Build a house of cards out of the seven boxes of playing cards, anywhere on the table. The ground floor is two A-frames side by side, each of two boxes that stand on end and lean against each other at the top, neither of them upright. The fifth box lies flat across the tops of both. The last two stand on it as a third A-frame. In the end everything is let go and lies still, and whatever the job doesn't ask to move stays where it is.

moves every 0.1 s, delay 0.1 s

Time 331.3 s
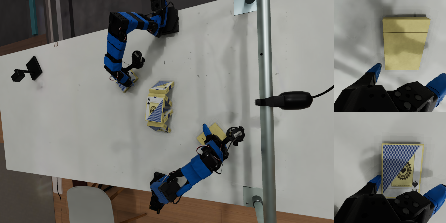C611 R396665267489598484568496427085 L492657215512599510562501422084

R505499499504500497500
R506499500504499497500
R505500499503499498500
R504501499
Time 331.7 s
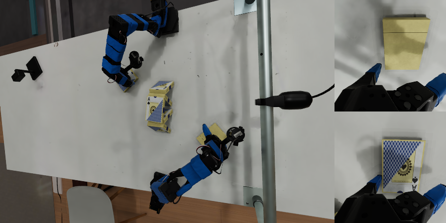C611 R397664268494599490568497427085 L492657215512599510562501422084

R503501499
R504501499
R504500499
R503500499
R502500499
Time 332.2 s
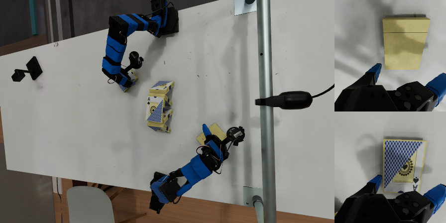C611 R397664268494599490569497428085 L492657215512599510562501422084

hold
hold
hold
hold
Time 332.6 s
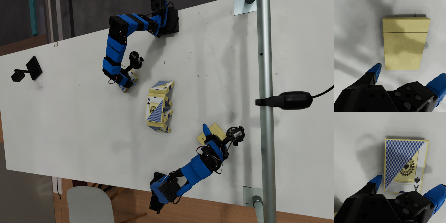C611 R398664268494599490569497428085 L492657215512599510562501422084

L500502500
R501501500 L500503501500501500500
R501502501500502500500 L500507501
R501502501 L500509501
R502504503 L498511501
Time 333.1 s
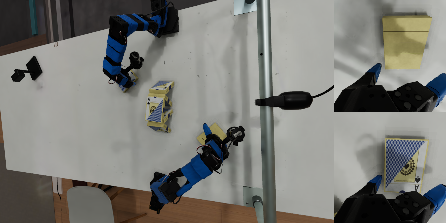C611 R398665268494599491569497427085 L493658215513599511562501422084

R501505503499501501500 L497512502
R501505502 L495510503
R501504502 L494508504500499501500
R501504502 L496505504
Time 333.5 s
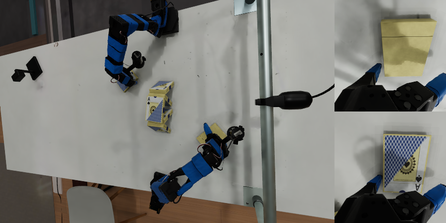C611 R399667269494599490569497427085 L492662215512599510561501421084

R501503502 L495505503
R502505503 L493507502
R502505503 L494505502500498500500
R502505504 L495505502
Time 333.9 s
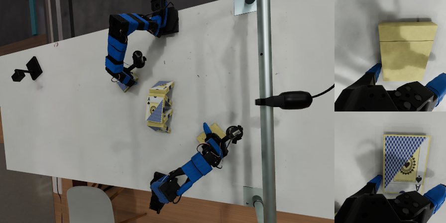C611 R399667269493599488569496427085 L492664215513599511561501421084

R502505504 L495505501
R502505504 L495504501
R502505504 L495504501
R502505503502501499460 L495505501499499501460
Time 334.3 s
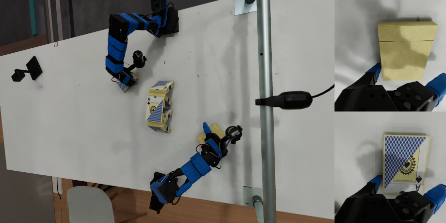C611 R398667268492599488569496427085 L492664215514598512562501421084

R502505503502501499460 L495504501499499501460
R502504503502501499460 L495504501499499502460
R505505502502499498460 L495506499498500502460
R504504501502499499460 L497505499499500502460
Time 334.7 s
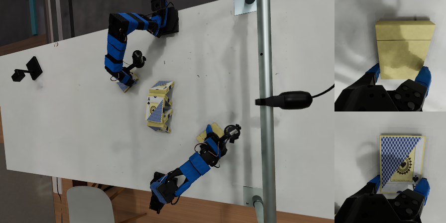C611 R398666269491599487567496426063 L491663216515598514563501422062

R503504501502499499460 L498504499499500502460
R503503501 L497504499
R503503501 L498504499
R502503501 L499503499
R502503501 L498502499
R501502501 L499502500
R501502501 L499502499
R502502501
R502502501 L499502499
R502502501
R502502501
R502502501
R502502501
R501502501
R502502501 L500501500500500500514
R502502501 L500500500500500500512
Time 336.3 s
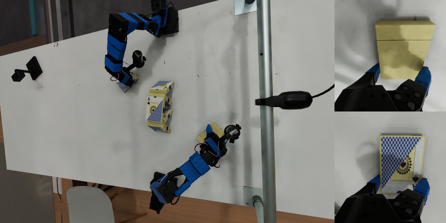C611 R398666269491599487567496426063 L491664216515598513563501422063

R502502501 L499500500500500500510
R502502501
R502502500
R502502501
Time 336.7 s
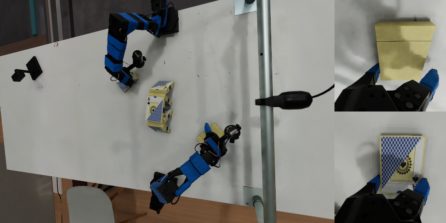C611 R398666269491599487567496426063 L491664216515598513562501422073

R502502501
R502502501 L500500499
R502502501 L501501498
R502502501 L502502497500501500500
R501502501 L502504495499502501500
R502502501 L502504496
R502502501 L502504496
R502502501 L501504496499501501460
